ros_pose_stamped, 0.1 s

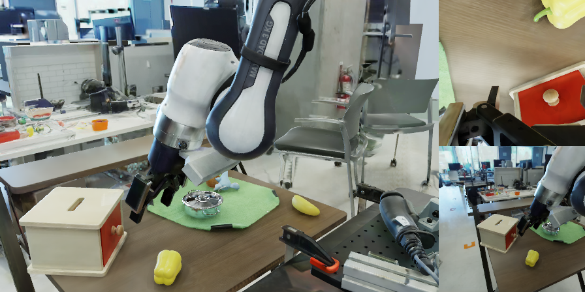R 592 261 96, 33 16 -93, -32 95 5, 89. Camera -2 617 448, 71 -64 -30, -67 -74 0
pose: {position: {x: 0.5916, y: 0.2609, z: 0.0956}, orientation: {x: -0.152, y: 0.970, z: 0.055, w: 0.179}}
gripper: {position: 0.0888}

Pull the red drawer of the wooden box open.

pose: {position: {x: 0.5974, y: 0.2687, z: 0.1080}, orientation: {x: -0.245, y: 0.948, z: 0.066, w: 0.194}}
gripper: {position: 0.0887}
